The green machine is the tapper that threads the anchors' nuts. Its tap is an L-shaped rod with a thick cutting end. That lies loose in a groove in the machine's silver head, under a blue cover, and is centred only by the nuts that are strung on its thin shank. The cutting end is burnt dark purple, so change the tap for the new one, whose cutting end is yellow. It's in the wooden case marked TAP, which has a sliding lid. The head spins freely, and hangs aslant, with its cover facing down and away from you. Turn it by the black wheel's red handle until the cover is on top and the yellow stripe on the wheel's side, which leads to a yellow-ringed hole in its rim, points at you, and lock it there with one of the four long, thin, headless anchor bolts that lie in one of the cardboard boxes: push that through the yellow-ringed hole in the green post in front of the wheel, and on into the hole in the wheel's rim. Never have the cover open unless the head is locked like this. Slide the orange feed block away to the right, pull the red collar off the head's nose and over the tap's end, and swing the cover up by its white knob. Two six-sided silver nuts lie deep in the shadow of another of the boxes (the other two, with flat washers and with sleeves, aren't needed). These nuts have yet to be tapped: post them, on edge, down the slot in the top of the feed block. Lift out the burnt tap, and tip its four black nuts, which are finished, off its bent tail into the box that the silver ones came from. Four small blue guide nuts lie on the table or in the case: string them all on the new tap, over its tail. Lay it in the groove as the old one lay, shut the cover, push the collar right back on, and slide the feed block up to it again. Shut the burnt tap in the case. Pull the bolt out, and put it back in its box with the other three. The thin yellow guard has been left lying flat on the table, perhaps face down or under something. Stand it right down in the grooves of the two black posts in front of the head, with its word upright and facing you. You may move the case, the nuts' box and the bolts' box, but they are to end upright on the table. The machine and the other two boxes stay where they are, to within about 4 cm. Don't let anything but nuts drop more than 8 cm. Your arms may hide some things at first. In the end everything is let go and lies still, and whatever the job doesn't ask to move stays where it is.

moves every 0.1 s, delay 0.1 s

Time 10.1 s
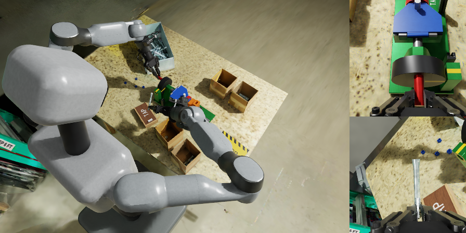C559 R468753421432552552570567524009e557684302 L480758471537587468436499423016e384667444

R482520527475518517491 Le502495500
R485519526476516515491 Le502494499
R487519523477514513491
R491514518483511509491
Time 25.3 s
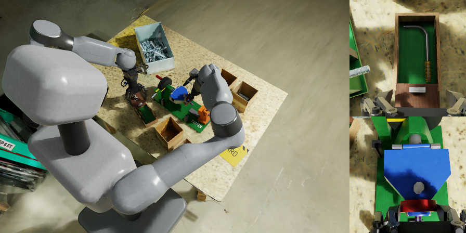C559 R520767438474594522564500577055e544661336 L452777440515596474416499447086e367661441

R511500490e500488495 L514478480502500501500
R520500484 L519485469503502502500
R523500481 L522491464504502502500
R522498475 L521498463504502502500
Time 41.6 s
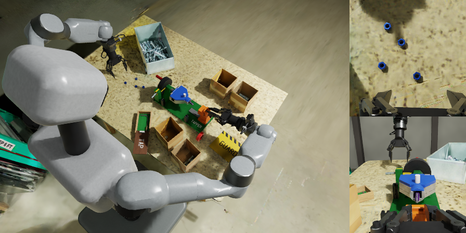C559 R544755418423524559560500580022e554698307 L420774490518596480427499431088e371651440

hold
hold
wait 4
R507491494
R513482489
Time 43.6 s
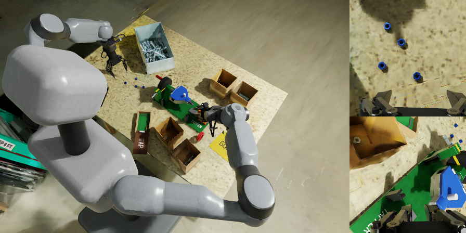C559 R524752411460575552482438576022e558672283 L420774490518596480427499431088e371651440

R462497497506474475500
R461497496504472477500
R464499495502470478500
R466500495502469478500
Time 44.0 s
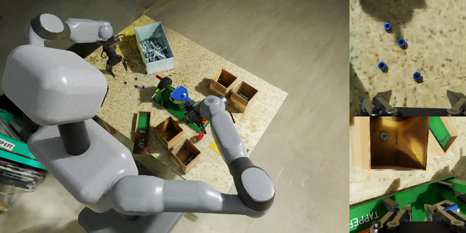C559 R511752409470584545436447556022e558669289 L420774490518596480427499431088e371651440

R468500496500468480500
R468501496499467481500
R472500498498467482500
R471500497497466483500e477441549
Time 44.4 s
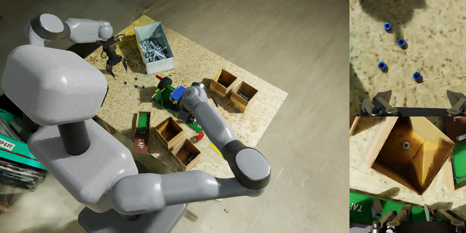C559 R500753407478592532406471518022e555660302 L420774490518596480427499431088e371651440

R474499500497466484500e452399558
R484501496495465482500
R491500497494468482500
R489502496494470484500e432444546
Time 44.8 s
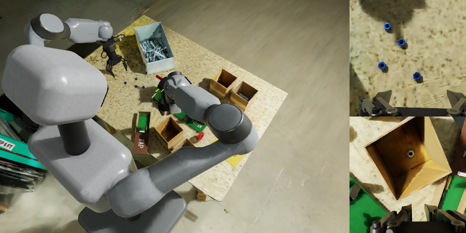C559 R489753406483597518405489472022e540634322 L420774490518596480427499431088e371651440

R492502498495477488500e448465532
R495501499497484492500
R498501500499493496500
R498500500e490494504
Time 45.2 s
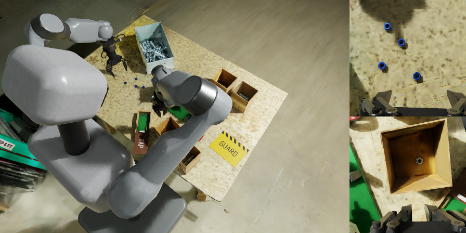C559 R486753405493599509416500446022e522620334 L420774490518596480427499431088e371651440

Re492495502
hold
hold
hold
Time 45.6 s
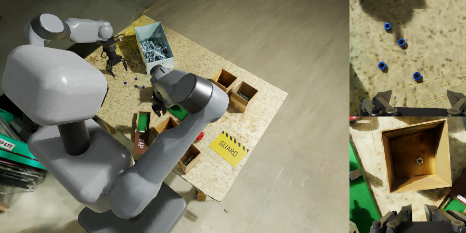C559 R486753405494599509417500445022e521619333 L420774490518596480427499431088e371651440

R507502489500498503500
R514503479501496505500
R525504467502495508500e519494465
R528504461502494510500e518493459
R527515466501496507500
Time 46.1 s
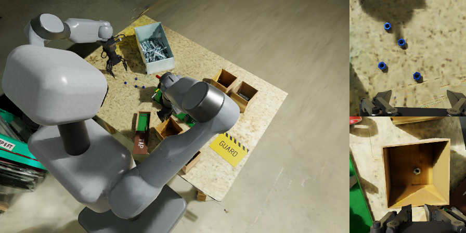C559 R491755396484598511422494438022e527619326 L420774490518596480427499431088e371651440

R515526477501497506500
R500539488500498504500e511519513
R492545497e506523527
R490540499
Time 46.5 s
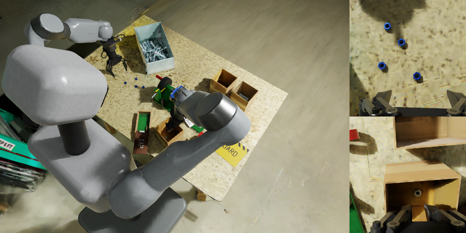C559 R496766390478597512425491435022e533624322 L420774490518596480427499431088e371651440

R491532500
R492525502
R493522502
R494518501
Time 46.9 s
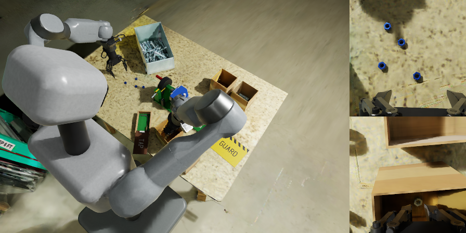C559 R494778390478597511425490435022e534631331 L420774490518596480427499431088e371651440

R495515501e508518505
R495514501e509518504
R495514502
R498508501
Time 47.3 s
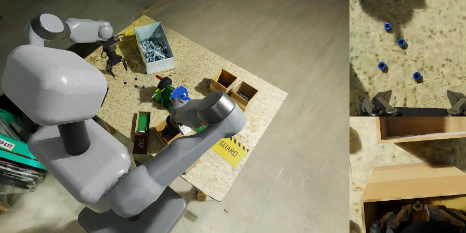C559 R492784390478597511425490435022e536637333 L420774490518596480427499431088e371651440

R499503501
hold
hold
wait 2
R499500501500500500477
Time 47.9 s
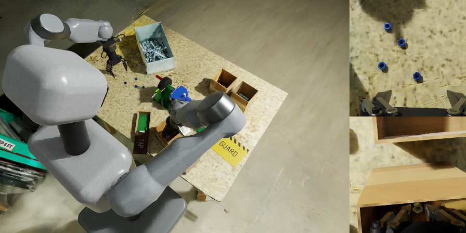C559 R492785391477597511425490435022e536639334 L420774490518596480427499431088e371651440

R499500501500500500477
R500500500500500500486
R500500500500500500486
R500500500500500500486
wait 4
R502491499
R504483498
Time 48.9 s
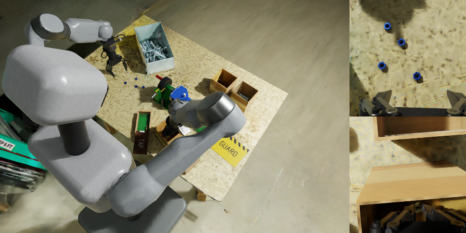C559 R491785391477597511425490435014e536638334 L420774490518596480427499431088e371651440

R506477497
R507476497
R508470497
R510465497
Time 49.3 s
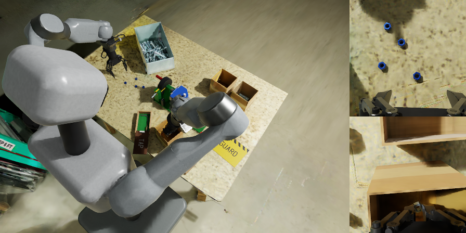C559 R493776390477597511425489435014e536632328 L420774490518596480427499431088e371651440

R512458497
R513454496
R516457499501508501490e486469472
R518463501501515502490e486472473
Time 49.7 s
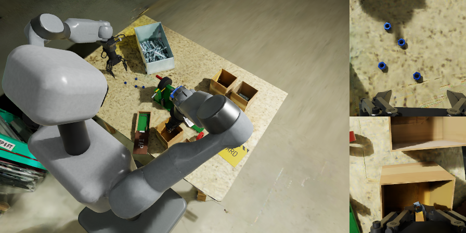C559 R497760388476597511424489436014e534623318 L420774490518596480427499431088e371651440

R521478504502523502490
R520489506502528504490
R521496505501532507490e502496483
R523497507500535508490e499495488
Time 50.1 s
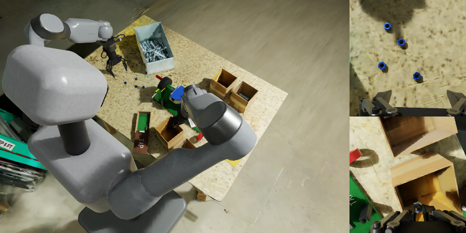C559 R504752391477595521407485466014e532617309 L420774490518596480427499431088e371651440

R526498507499535509490
R524498508498535511490
R526498509497535513490
R526497510497533513490
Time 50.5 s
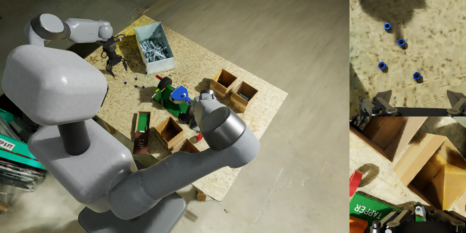C559 R512751394476592531406470516014e533617305 L420774490518596480427499431088e371651440

R527499509495533514490e503503500
R527500509494533515490
R528501509494532516490
R527501508493531517490
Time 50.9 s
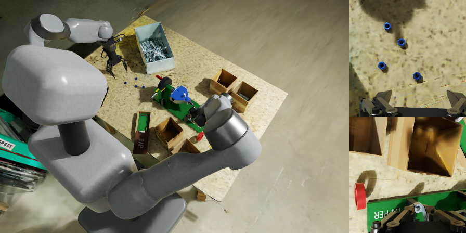C559 R522750399473589537433455559014e535619305 L420774490518596480427499431088e371651440

R528501508492530518490
R529501509492530519490e514517501
R529501509492529520490e519523497
R526500510492528522490
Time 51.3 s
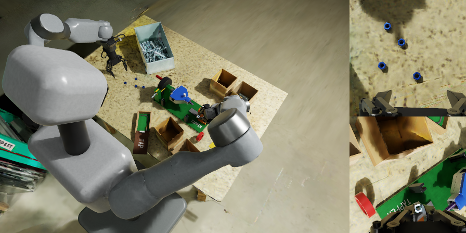C559 R532750402467585540479451585014e538623308 L420774490518596480427499431088e371651440

R527500510492527523490
R529502509491526523490e524535494
R529504507490524525490e529545489
R527500511491524528490
